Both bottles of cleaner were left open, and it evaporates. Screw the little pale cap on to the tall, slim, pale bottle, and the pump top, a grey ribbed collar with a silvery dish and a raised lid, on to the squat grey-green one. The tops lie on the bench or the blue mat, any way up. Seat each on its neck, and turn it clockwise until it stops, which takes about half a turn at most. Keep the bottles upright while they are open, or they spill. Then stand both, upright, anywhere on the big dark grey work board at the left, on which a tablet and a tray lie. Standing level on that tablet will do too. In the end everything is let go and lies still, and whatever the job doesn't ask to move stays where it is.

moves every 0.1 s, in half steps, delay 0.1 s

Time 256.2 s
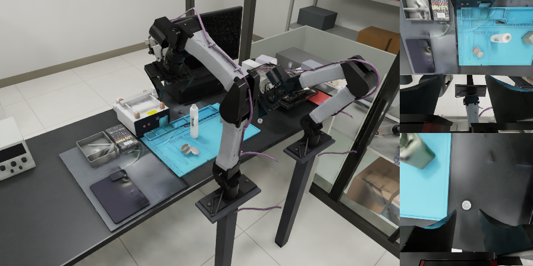C538 R570699543452576543568500574046 L473633475471587539578498562087

hold
hold
hold
hold
R497504501
R496508500
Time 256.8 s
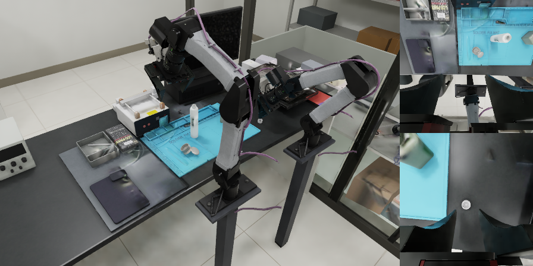C538 R570700543452576544568500573046 L473633475471587539578498562087

R495522502
R495536502
R496546500497500497495
R496546499495498496495
R498536499495498496500
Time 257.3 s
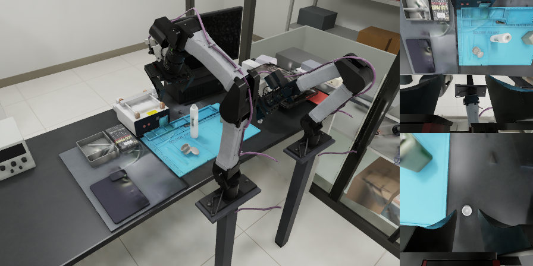C538 R568705544451575545568500573042 L473633475471587539578498562087

R501528498
R501516498
R501510496
R501506496
R501506498
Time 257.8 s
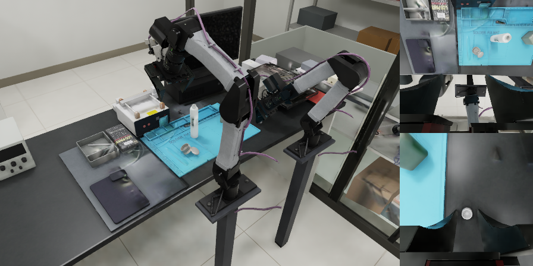C538 R568708544452576544568500573042 L473633475471587539578498562087

R501506498
R501506498
R501504498
hold
hold
hold
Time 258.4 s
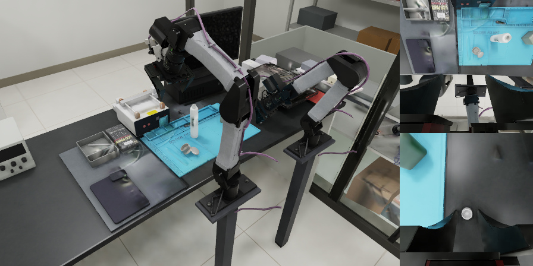C538 R568708544452576544568500573042 L473633475471587539578498562087

R500500500500500500460
R500500500500500500460
R500500500500500500480
R500500500500500500480
R500500500500500500480
R500490500 L509504505509498499500
R500480500 L518510509516498497500
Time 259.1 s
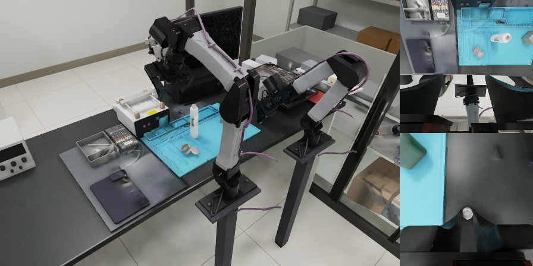C538 R568709544452576544568500573021 L473634475471587539578498562087

R491450495495500502490 L547520522541496492491
R479422492488500508490 L574522532565494486491
R444392483470504523490 L608530542587498473485
R412376472451508535490 L629538550598502460490
R387378447423516540490 L643548558599516445484
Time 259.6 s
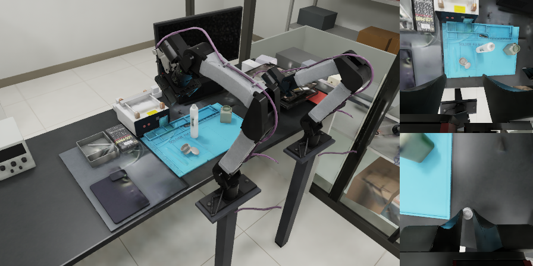C538 R566698539453583530568513572021 L483643483471564571577472557069

R374388425400520539490 L651550559595530435489
R367394410383526533490 L654552556582544428484
R364390402375528526490 L660552551571556424490
R367386399371530514490 L653546542554562430487
R371382400370530505490 L643548528536564432493
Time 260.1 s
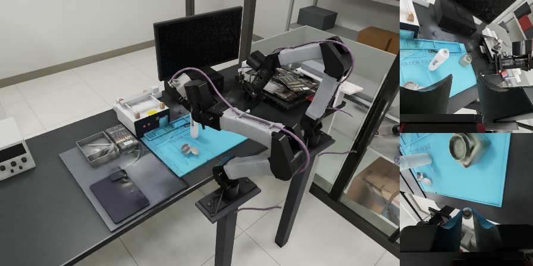C538 R541680522444578473574562527021 L510655498509508599572430499045

R384388410379528498490 L606538514517550444493
R396392418386526491490 L575534505500538453500
R425410438410520490490 L544516497497524469500
R444426456431516489490 L527504495496514482500
R467446475457510495490 L517500494498510489500
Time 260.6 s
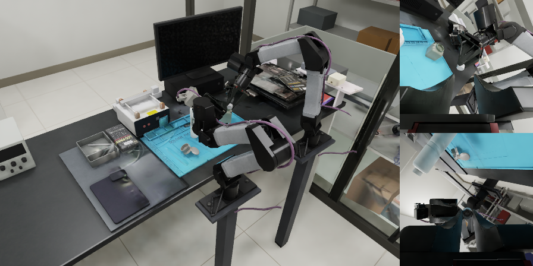C538 R526668510442558443578560482021 L520660501527500596554417485040

R480460486475506497490 L515496495500508496500
R488470493487502501490 L512496496501506496500
R489476496491500501490 L510496495
R489478496495500502490 L510498497
R489480496 L507498498
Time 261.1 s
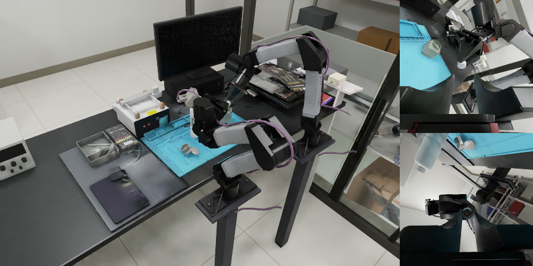C538 R525665509442554439579556475021 L522660500530500595551416484040

R493486497 L503498499
R496490499
R498496499
hold
hold
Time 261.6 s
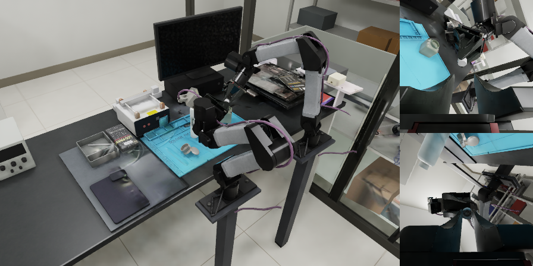C538 R524663508441553439578557474021 L522660500531499595551416482040

hold
L500500504
L501500509
L504502525
L503506537501500498500
L500506547
L496504550500496496500
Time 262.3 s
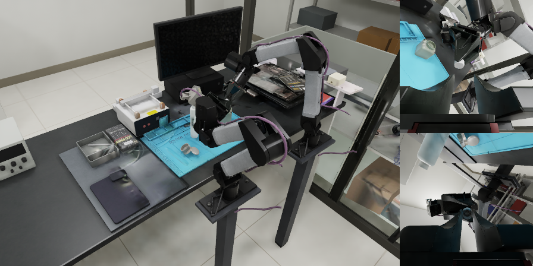C538 R524663508441553439578557474021 L525662504535498594551416479040

L493494542503494499500
L490486537504494500500
L487480529504492501500
L487478523504494501500
L487474519506494502500
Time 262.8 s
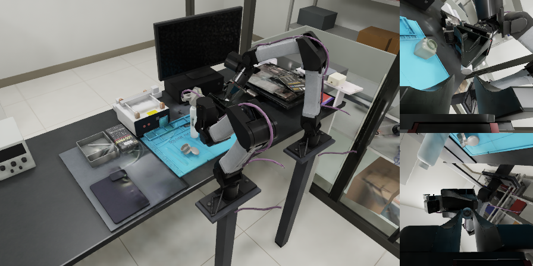C538 R524663508441553439578557474021 L526664507535499594549415481040

L487476517506496502500
L487478517506496502500
L487478517504496501500
L491482514
L495488509
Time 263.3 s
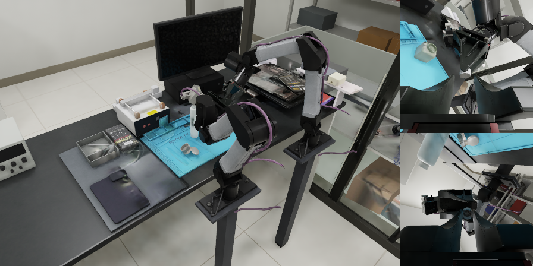C538 R524663508441553439578557474021 L525661509533497594550416479040

L499498504
hold
hold
hold
L500500500500500500460
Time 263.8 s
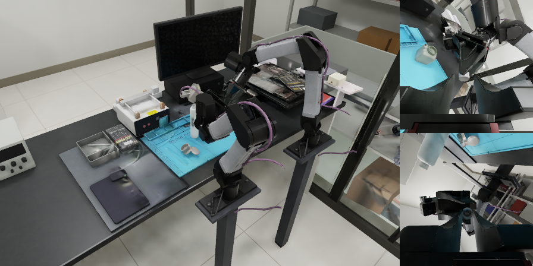C538 R524663508441553439578557474021 L524661510533497594550416480040

L500500500500500500460
L500500500500500500480
L500500500500500500480
L500500500500500500480
R500500500500500500518
R500500500500500500518
R500500500500500500516
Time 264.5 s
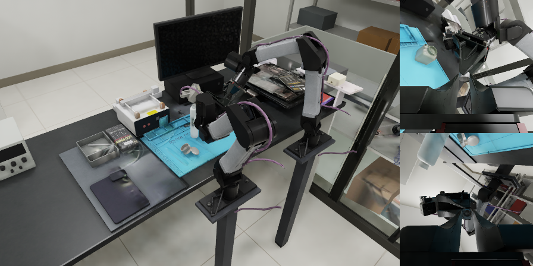C538 R524663508441553439578557474037 L524661510533497594550416480021

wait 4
R506496507 L500500496
R510490512 L497498490
R519484524509496503500 L490496481496498494490
R522480534521492508500 L484492475491494490490
R511494534548482516500 L470490478476484474490
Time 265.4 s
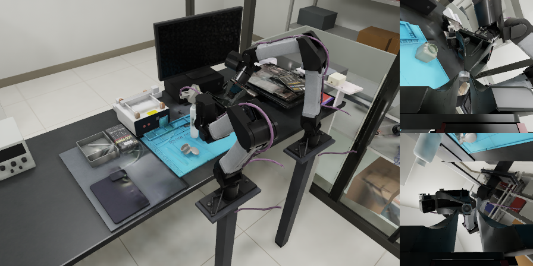C538 R526660510443555439579557478038 L523663507530503595545411489021

R501512526573472521500 L463486486462476458490
R490530515596466523507 L449480498451464448490
R483538506612462527507 L438476507445454441490
R482534504621464530508 L429478512439444441490
R487534506623470531500 L424480514436438444490
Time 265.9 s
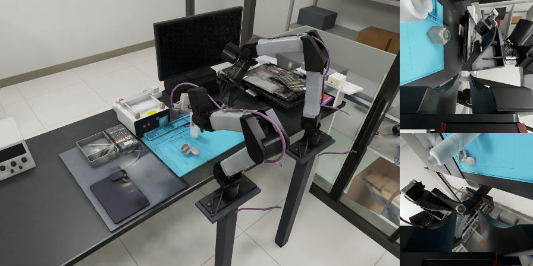C538 R520664511440571462565570529046 L518663505518534592509406533021

R495546507622480528506 L419486517432434449490
R499558497619484525500 L411484520429428456490
R503568486615490524507 L404476524429424467490
R508580479611494522505 L399468531427422477490
R510596472606506518509 L392464537428420488490
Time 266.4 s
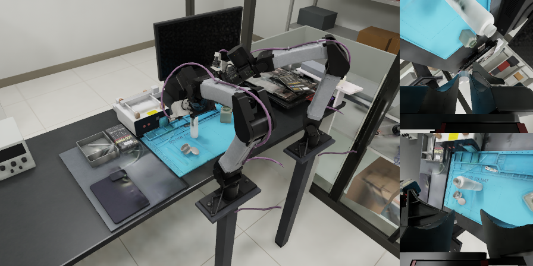C538 R509663515415549520544542580055 L510666501511583555459454579021

R512614462601512514506 L390458544429420495490
R500620466590528516509 L413470544437428498490
R495606513583554523506 L431508524430436498490
R504612542563564509506 L449532522445452503490
R510618548547558494500 L463540525463464508490
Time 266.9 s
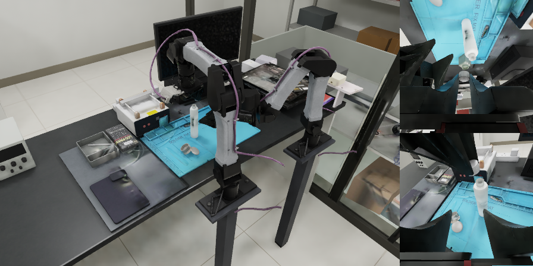C538 R501680501412501547546510588068 L494661510501600509426494567021

R513584545530544488500 L481534516481478506490
R504548534519528490500 L490526509490486505490
R506514524511518493500 L493516502495492502490
R504504517506512496500 L496512499495494502490
R508504514504508495500 L496512499496496500490
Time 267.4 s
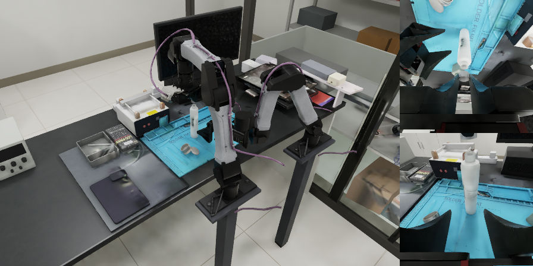C538 R501688505418499557557500582068 L493664511498600504422496562021

R507506511503508497500 L496512499
R507506509503506497500 L496512499
R507508509503506497500 L496512499
R505506508501504496500 L498512499
R504504506 L499508497
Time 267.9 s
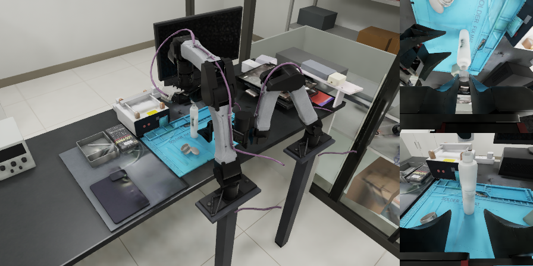C538 R501689506419499559559498581068 L493665512498600503421497562021

R503502503 L499506497
L501506498
L501504498
L501504498
L501504498
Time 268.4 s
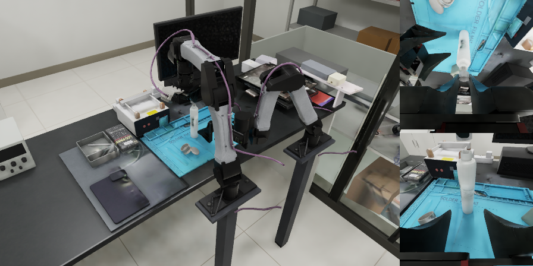C538 R502689506420500560559498580068 L493665512498600502421497561021

L501504498
L501504498
L501504498
L501504498
hold
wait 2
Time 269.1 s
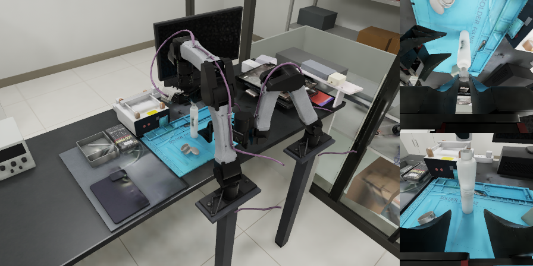C538 R502689506420500560559497580068 L493665511498600502421497561021

hold
R494498504
R488500508
R473500520499500502494
R457502531501500503494
R446504537501500503492
R444518537501496498495
R456524526501494496495
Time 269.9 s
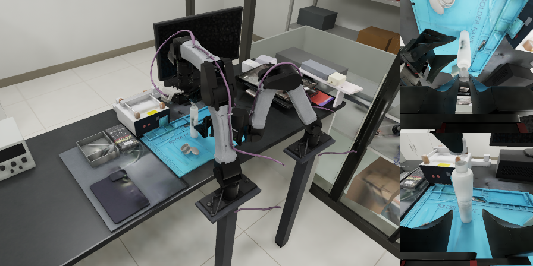C538 R496688513422499562562499578059 L493665511498600502421497561021

R464520516501494498500
R475518504501494498500
R482518497501494496500
R485516499
R487516500
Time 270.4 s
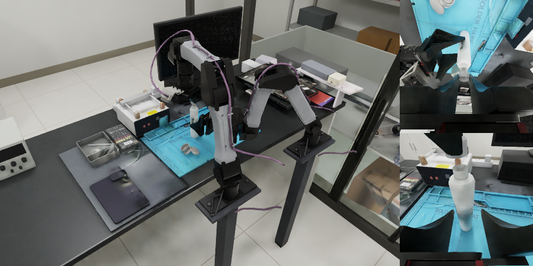C538 R493689515421499561561498579057 L493665511498600502421497561021

R489516500
R489516500
R493514502
R496506500
hold
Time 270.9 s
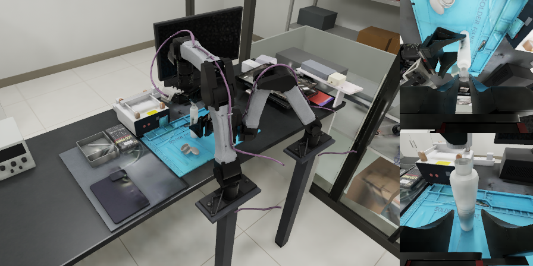C538 R491691515420500560560498580057 L493665511498600502421497561021

hold
hold
hold
hold
R500500500500502500460
R500500500500502500460
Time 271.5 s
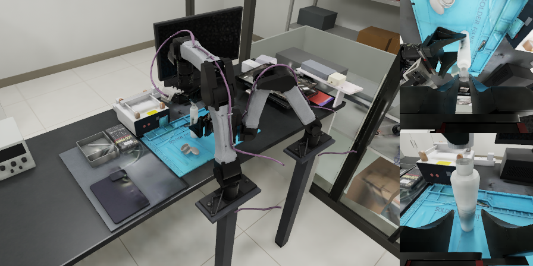C538 R491691515420500560560498580040 L493665511498600502421497561021

R500500500500502500461
R500500500500500500468
R500500500500500500468
R500500500500500500468
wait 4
L502502501
L503504503
L503508503
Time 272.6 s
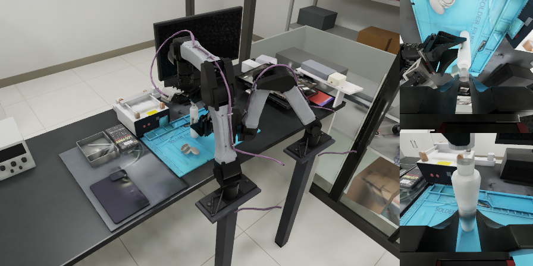C538 R491691515420500560560498580033 L493666512498600502421497561021

L503512503
L504516501
L504514501
L504512500
L502512501
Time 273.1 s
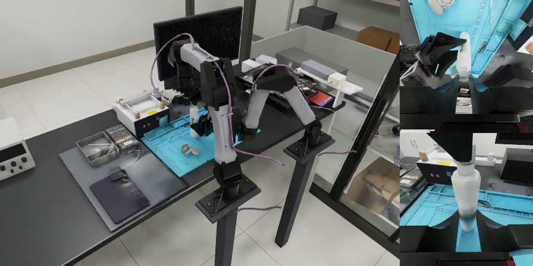C538 R491691515420500560560497580033 L494669512499600501421498562021

L500506500
hold
hold
hold
L500508500
L500516500
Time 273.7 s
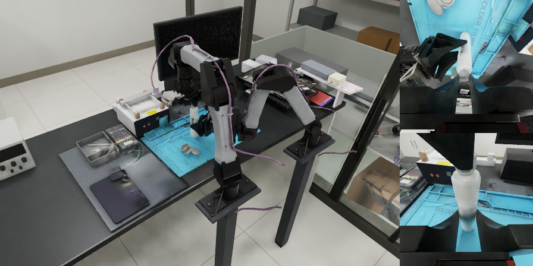C538 R491691515420500560560497580033 L494670512499600502421498562021

L497518501499542502490
L497522503495584502490
L496522505495622502490
L495522507493640502490
L498520506493648502490
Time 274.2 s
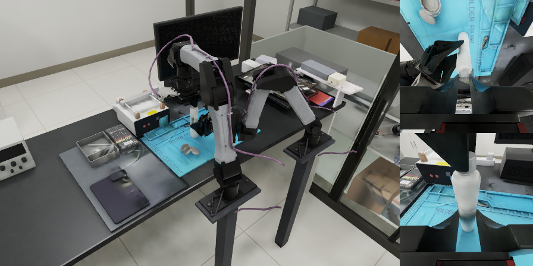C538 R491691515420500560560499580033 L493671513498600505465495594021

L499516504493650502490
L497514503493652502490
L499514504494654504490
L500514504494656504490
L501514503494656504490
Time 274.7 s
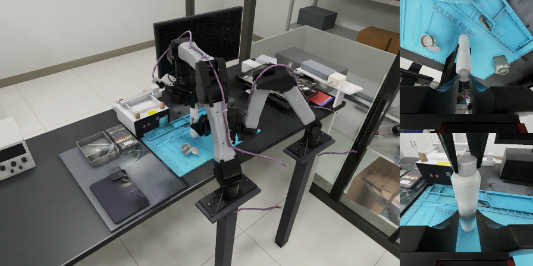C538 R491691515420500560560498580033 L491671514499600505544495590021

L503514503493656502490
L505514504493658502490
L505514504493660502490
L506514502493662502490
L504514501493664502490
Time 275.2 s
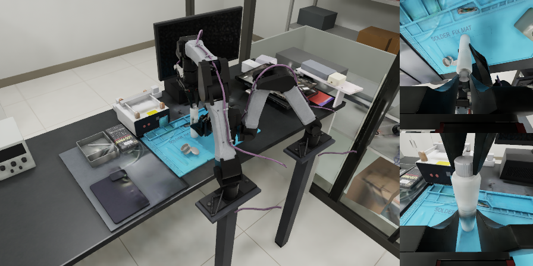C538 R491691515420500560560497580033 L492671515500600505598499522021

L504514500493664502490
L504512495492666504490
L504512495492668504490
L501510496491624501490
L499510497491582501490
